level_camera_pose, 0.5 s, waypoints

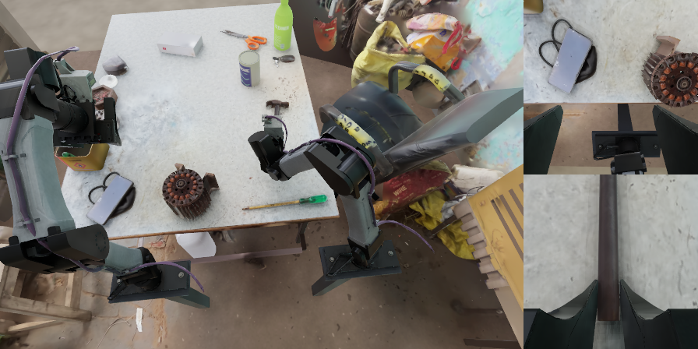R 34 835 590, 11 41 91, 99 -9 -8, 20. L -403 539 396, -6 86 50, 100 3 7, 87. Camera 861, -1 87 49, 100 2 0
R509709397511541591599491492020 L399635349494586550600503507087

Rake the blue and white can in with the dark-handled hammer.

R507705416503539592600498497000
